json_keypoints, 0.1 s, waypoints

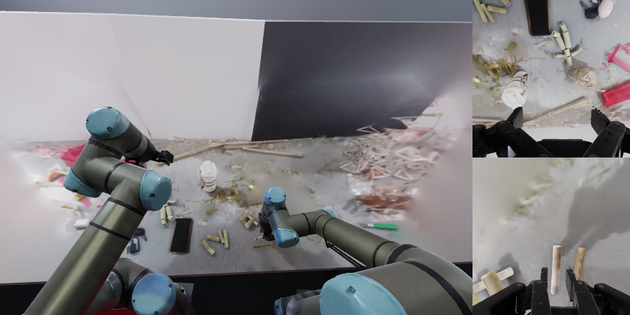R 288 -84 49, -1 0 -100, -95 -31 1, 26. L 370 352 417, 46 1 -89, 1 100 2, 88. Camera -123 58 962, 70 1 -71, 4 -100 3
{"right": {"points": [288.4, -83.8, 169.3, 309.6, -76.7, 49.1, 265.8, -91.0, 49.4]}, "left": {"points": [315.1, 350.9, 523.5, 370.4, 406.1, 417.8, 369.3, 298.5, 415.8]}}

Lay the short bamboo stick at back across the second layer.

{"right": {"points": [287.7, -83.1, 145.5, 309.1, -76.9, 25.4, 264.7, -89.3, 25.7]}}
